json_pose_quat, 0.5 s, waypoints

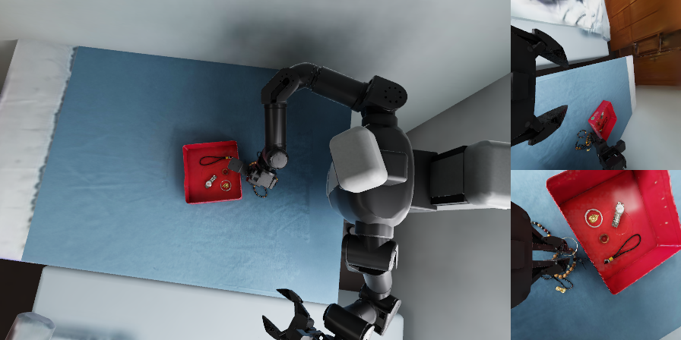R 396 -30 26, 23 -24 -94, -32 -94 16, 9. L 267 445 233, 74 -32 -60, -38 -93 3, 92. Camera 348 179 1253, 2 -18 -98, -99 -13 0
{"right": {"position": [0.396, -0.030, 0.026], "rotation": [0.101, 0.975, -0.148, 0.133], "gripper": 0.009}, "left": {"position": [0.267, 0.445, 0.233], "rotation": [0.099, 0.879, -0.166, 0.437], "gripper": 0.092}}

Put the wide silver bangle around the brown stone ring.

{"right": {"position": [0.392, -0.031, 0.045], "rotation": [0.099, 0.976, -0.144, 0.131], "gripper": 0.000}}
